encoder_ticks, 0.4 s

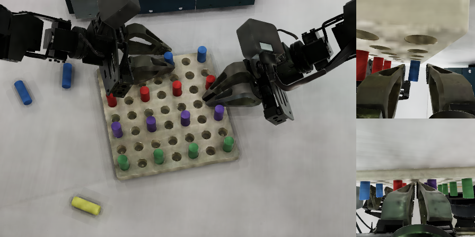R joints 9 43 20 73 61 -150, 342 -46 28, -16 82 -55, -98 -17 2, 2. L joints -12 44 18 -93 53 141, 411 27 30, 13 -84 -52, 97 21 -10, 28. Camera -1 5 702, 42 0 -91, 0 -100 0
2145,2533,2277,2881,2738,346,2,1911,2552,2257,990,2652,3651,28

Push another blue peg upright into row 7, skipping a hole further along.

2150,2547,2276,2867,2724,348,2,1908,2549,2253,995,2658,3656,31
